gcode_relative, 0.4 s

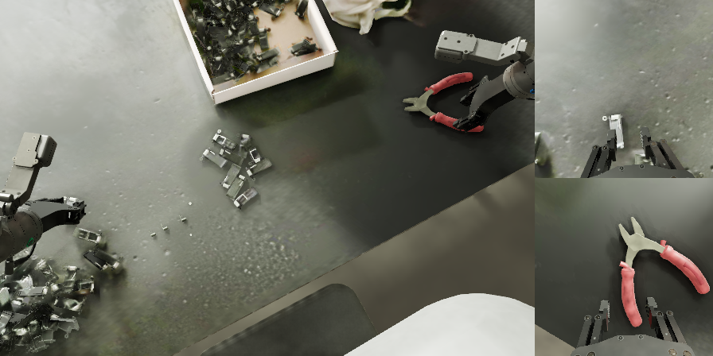R 344 -463 61, 19 16 -97, 64 -77 0, 44. L 513 233 54, 39 -29 -87, -60 -80 0, 29. Camera 145 41 885, 29 -15 -95, -46 -89 0

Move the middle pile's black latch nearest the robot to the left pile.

T1 G91 G1 X-0.6 Y12.2 Z64.6 A0.0 B0.2 C0.0 S44.5
T2 G91 G1 X-19.3 Y-44.5 Z29.9 A2.2 B1.8 C-8.3 S30.2
